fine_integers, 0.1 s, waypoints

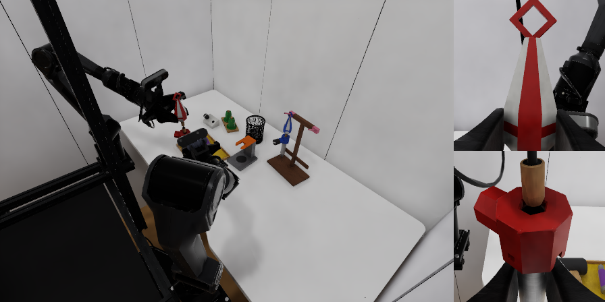R 162 4 226, 8 99 -14, 99 -7 8, 18. L 149 -7 344, 16 -98 9, -97 -17 -15, 30. Camera -83 -512 696, 46 59 -67, 79 -61 0
16244,370,22595,-13407,-13310,-12494,1765,14870,-651,34368,11874,-11800,14873,2952

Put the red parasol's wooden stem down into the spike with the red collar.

16244,370,22595,-13507,-13171,-12578,0,15098,-1374,34583,12611,-12109,14461,0
